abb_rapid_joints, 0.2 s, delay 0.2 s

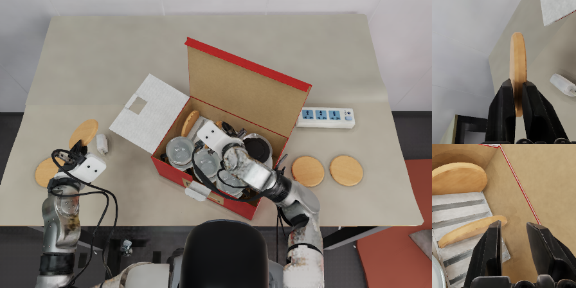R joints -68 -19 38 -8 39 75 -22, 388 26 152, 83 30 -47, 53 -64 55, 21. L joints 25 66 39 -18 -12 16 -20, 300 355 190, 96 11 -25, -16 -51 -84, 7. Camera -6 5 876, 43 4 -90, 6 -100 -1
T_ROB_R: MoveAbsJ [-67.6,-19.3,38.1,-8.3,39.2,75.0,-21.8], vmax, fine, tool0;
T_ROB_R: g_MoveTo 21.3;
T_ROB_L: MoveAbsJ [25.1,65.9,38.6,-18.1,-11.6,15.9,-20.3], vmax, fine, tool0;
T_ROB_L: g_MoveTo 7.0;

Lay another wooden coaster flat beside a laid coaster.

T_ROB_R: MoveAbsJ [-67.6,3.9,19.4,4.7,37.3,83.7,-44.7], vmax, fine, tool0;
T_ROB_R: g_MoveTo 20.3;
T_ROB_L: MoveAbsJ [31.7,63.2,30.6,-10.2,4.8,2.6,-12.8], vmax, fine, tool0;
T_ROB_L: g_MoveTo 0.0;
